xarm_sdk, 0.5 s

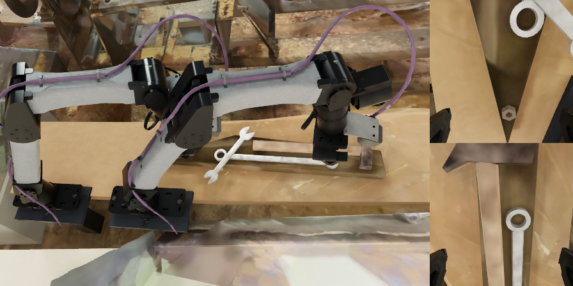R 141 -583 100, -1 -4 -100, -100 7 1, 90. L 143 -246 107, 0 0 -100, -99 -15 0, 90. Camera -253 -547 886, 43 26 -87, 12 -97 -23
right.set_servo_cartesian([141.1, -583.3, 99.5, 179.6, -2.0, -93.8])
right.set_gripper_position(850)
left.set_servo_cartesian([143.0, -246.1, 107.0, 180.0, 0.2, -81.6])
left.set_gripper_position(850)

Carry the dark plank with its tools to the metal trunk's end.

right.set_servo_cartesian([135.8, -582.0, 70.4, 179.5, -2.0, -93.7])
left.set_servo_cartesian([137.8, -243.8, 77.8, 179.9, 0.5, -81.6])
